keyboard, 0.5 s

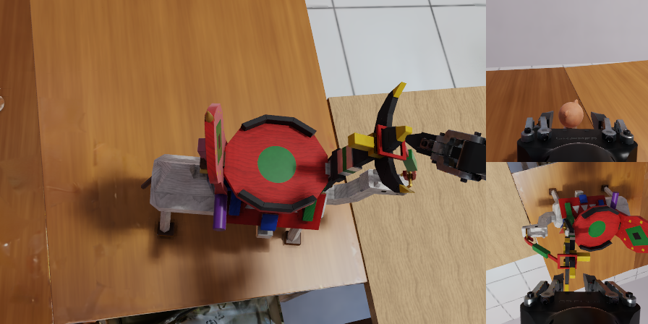R 258 492 213, -24 83 51, -96 -29 3, 30. L -287 766 400, 8 49 87, 100 -1 -8, 58. Camera 872, 13 93 35, 99 -14 0

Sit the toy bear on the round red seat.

L> d1 f2 w7 x58
